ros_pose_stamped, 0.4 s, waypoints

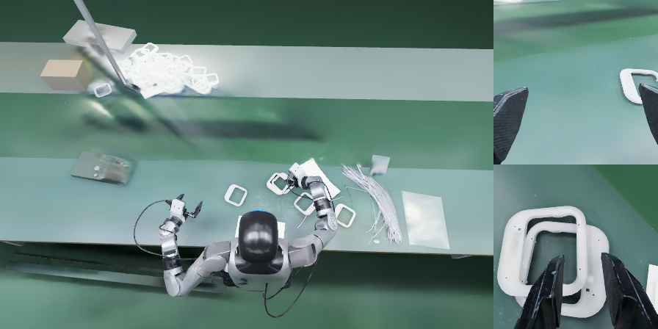R 381 -142 45, 45 60 -66, 78 -62 -4, 28. L 234 279 132, 89 -38 -26, -38 -92 4, 82. Camera -145 32 1188, 46 2 -89, 2 -100 -1
right_pose: {position: {x: 0.3812, y: -0.1419, z: 0.0451}, orientation: {x: -0.823, y: -0.388, z: -0.367, w: 0.194}}
right_gripper: {position: 0.0279}
left_pose: {position: {x: 0.2335, y: 0.2788, z: 0.1321}, orientation: {x: 0.782, y: -0.142, z: 0.592, w: 0.134}}
left_gripper: {position: 0.0822}

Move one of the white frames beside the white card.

right_pose: {position: {x: 0.3862, y: -0.1383, z: 0.0539}, orientation: {x: -0.816, y: -0.399, z: -0.373, w: 0.189}}
right_gripper: {position: 0.0274}
